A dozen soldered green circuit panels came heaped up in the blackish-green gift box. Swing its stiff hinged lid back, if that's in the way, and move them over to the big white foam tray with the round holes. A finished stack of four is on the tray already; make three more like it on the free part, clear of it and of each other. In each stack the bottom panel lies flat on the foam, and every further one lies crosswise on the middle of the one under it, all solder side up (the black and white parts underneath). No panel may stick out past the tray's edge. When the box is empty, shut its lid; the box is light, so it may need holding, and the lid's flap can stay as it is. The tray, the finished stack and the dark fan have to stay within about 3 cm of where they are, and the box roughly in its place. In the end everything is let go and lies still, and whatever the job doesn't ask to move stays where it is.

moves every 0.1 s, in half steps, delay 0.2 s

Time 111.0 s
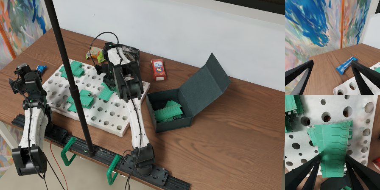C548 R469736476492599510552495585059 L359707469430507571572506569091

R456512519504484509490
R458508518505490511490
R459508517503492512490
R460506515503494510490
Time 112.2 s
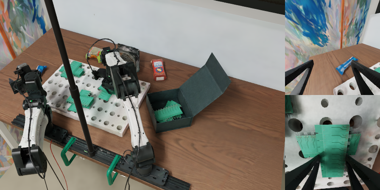C548 R465746481491599510542494591059 L359707469430507571572506569091

R465490506503496510490
R469492504502496508490
R479494503501498506490
R492498502
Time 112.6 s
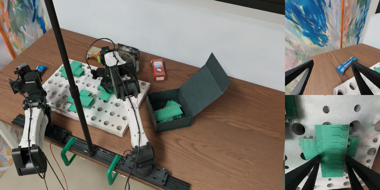C548 R463746482489599511540494591059 L359707469430507571572506569091

hold
hold
hold
hold
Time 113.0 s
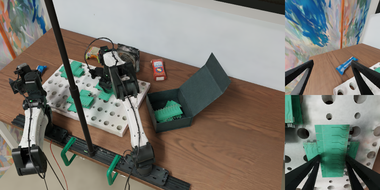C548 R461745482487598511539495592059 L359707469430507571572506569091

R503500501500502500533
R503500501500502500533
R503500501500502500518
hold
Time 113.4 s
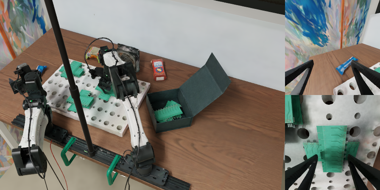C548 R461745482487598511539495592081 L359707469430507571572506569091

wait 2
R500470500
R500442500
R512422497500510500500
R523420493498520501500
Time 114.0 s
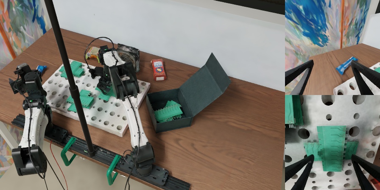C548 R461743482487598511540495592090 L359707469430507571572506569091

R541440483496534502500
R557448484499546503500
R573458476499554503500
R575462471496556502500
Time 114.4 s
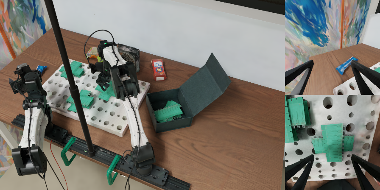C548 R463736480488599508548499588090 L359707469430507571572506569091

R574468469496558502500
R573472467496558500500
R575474466497558499500
R574474469499558498500
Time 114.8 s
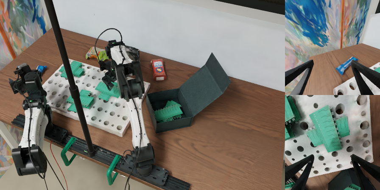C548 R473734476489599507570503571090 L359707469430507571572506569091

R576474468499558498500
R576474468498558496500
R577476467498558496500
R577478466500558496500
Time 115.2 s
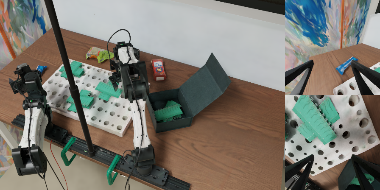C548 R482733472490599506587506548090 L359707469430507571572506569091

R577478466499558494500
R576478464499558494500
R576480464499558494500
R578482463499558494500
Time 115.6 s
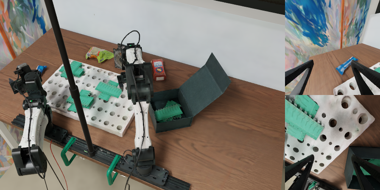C548 R492732467492600506598506521090 L359707469430507571572506569091

R578482465499558494500
R578482463499558494500
R575482462501556493500
R575482462500556491500
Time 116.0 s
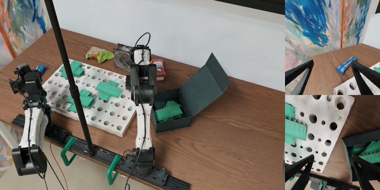C548 R503732463495600505600506492090 L359707469430507571572506569091

R575482462500556491495
R576484459500558491495
R575484457500558491500
R575484457500558491500
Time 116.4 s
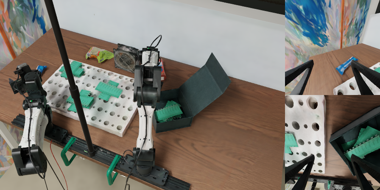C548 R513732459497600504593504464087 L359707469430507571572506569091

R574484460500556491500
R575486457500556491500
R574488456499556489500
R572488456501556488500
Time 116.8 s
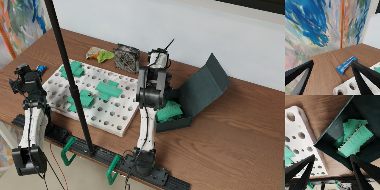C548 R523731455499600503579503439086 L359707469430507571572506569091

R565502460501556488500
R557514462501550488500
R544514466500540491500
R528516471498526492500
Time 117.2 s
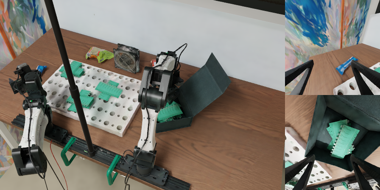C548 R533733451502600504559502419086 L359707469430507571572506569091

R520516477498514492500
R514518478497508493500
R513516476497504493500
R514516478497504493500
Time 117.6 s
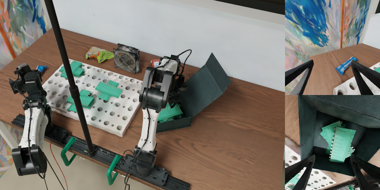C548 R536736450504600504549502413086 L359707469430507571572506569091

R515518475495502494500
R515518475495502494500
R515520475495502494500
R513516476493502495500
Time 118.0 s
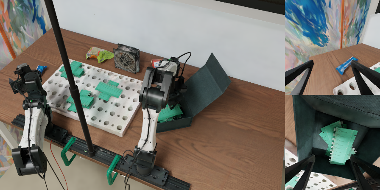C548 R536739450504600505548503412086 L359707469430507571572506569091

R513510476493502495500
R514508478493502495500
R514508478493502495500
R514508478493502495500
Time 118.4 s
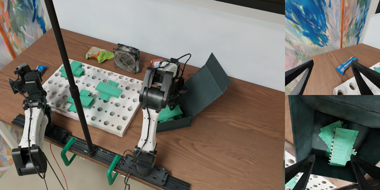C548 R536740450504600505548503412086 L359707469430507571572506569091

R513508476493502495500
R511506481495502494500
R507502488
R505498496
R502496499
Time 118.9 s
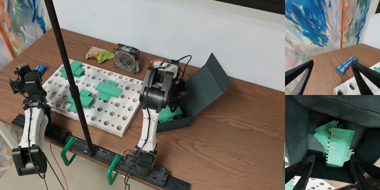C548 R537742447506600502547499412086 L359707469430507571572506569091

R501496502
R501494502
R499494503
R498494501
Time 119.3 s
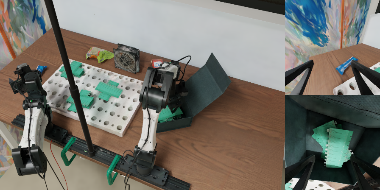C548 R538742447507600502547498412086 L359707469430507571572506569091

R500494500
R499494503
R499496503
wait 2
R499502494503506501493
R498508487506514499493
R496516478510524497500
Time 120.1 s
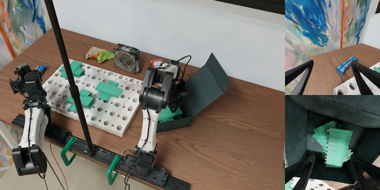C548 R538741447507600503547499412084 L359707469430507571572506569091

R494522474510528497500
R496518478504524498500
R499520485500516500500
R502520495500510500500
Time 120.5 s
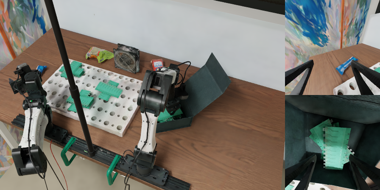C548 R537744444510599508539504408079 L359707469430507571572506569091

R500522496500506500500
R500522496
R499524494
R499526494
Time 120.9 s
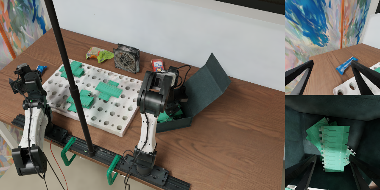C548 R537746444510599509535505407079 L359707469430507571572506569091

R499524494494504501500
R499520494494504501500
R499518494494502501500
R499520494494502501500
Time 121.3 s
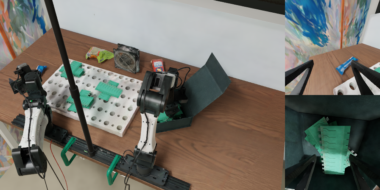C548 R537747444511599511534506406079 L359707469430507571572506569091

R499520494494502501500
R498520492492502502500
R498518492493502503500
R497512495
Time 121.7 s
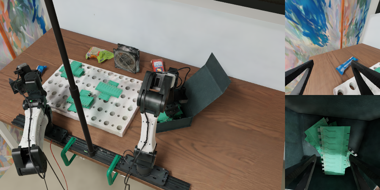C548 R537748444511599510534506406079 L359707469430507571572506569091

R499504498
hold
hold
hold
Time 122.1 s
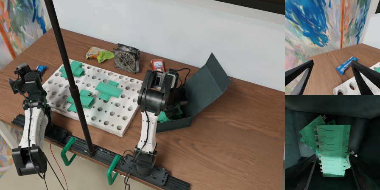C548 R537750443511599508533504406079 L359707469430507571572506569091

hold
hold
R501498502502500499469
R501498502502500499469
R501498502500500500486
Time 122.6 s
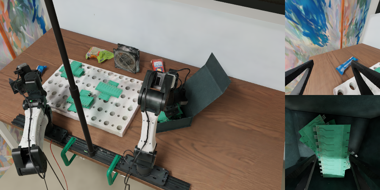C548 R537750443511599508533504406071 L359707469430507571572506569091

R498498501500498500490
R499498503502500499490
R500498504502500499490
R500470504
R501442506
R499406521
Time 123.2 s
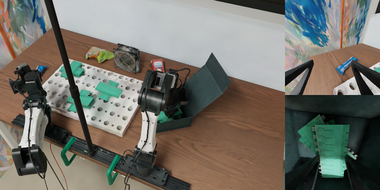C548 R537750443510599507533503406059 L359707469430507571572506569091

R497380535512498497490
R474390548515492495490
R451414555518486496490
R433442550513482498490
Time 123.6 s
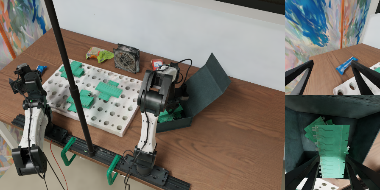C548 R537738443509600502533499405059 L359707469430507571572506569091

R426462544511480499490
R423472548512478501490
R415482545510476502490
R413486546508474503490
